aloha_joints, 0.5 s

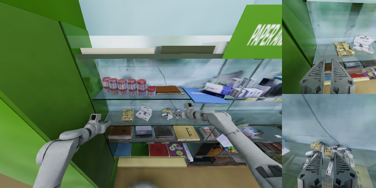R joints -45 -39 2 -97 37 -50 11, 681 -349 49, 76 20 -62, 19 -98 -8, 48. L joints 72 8 -16 -145 -1 69 -22, 521 302 98, 81 -8 -59, -10 -99 0, 25. Base. Camera 58 25 638, 87 0 -50, -1 -100 0
[1.258, 0.141, -0.288, -2.528, -0.014, 1.206, -0.382, 0.21, -0.777, -0.684, 0.028, -1.687, 0.652, -0.877, 0.195, 0.40, 0.000, 0.000, 0.000]

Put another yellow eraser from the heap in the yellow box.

[1.258, 0.141, -0.288, -2.528, -0.014, 1.206, -0.382, 0.21, -0.705, -0.658, -0.040, -1.580, 0.615, -0.820, 0.214, 0.40, 0.000, 0.000, 0.000]
